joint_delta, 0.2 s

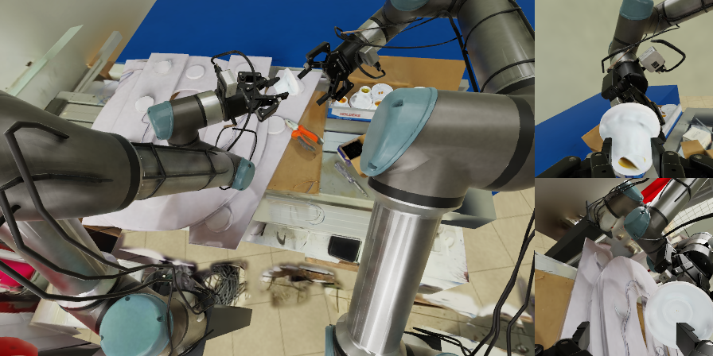R joints 88 -45 50 -43 -46 -30, 609 16 233, -54 72 -44, 19 61 77, 88. L joints 72 -69 126 -222 -122 -158, 578 87 267, 62 -75 -23, -79 -57 -23, 44. Camera 78 -7 752, 44 15 -89, 17 -98 -8

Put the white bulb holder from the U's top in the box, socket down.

R498509471621580494500 L500500500500500500460
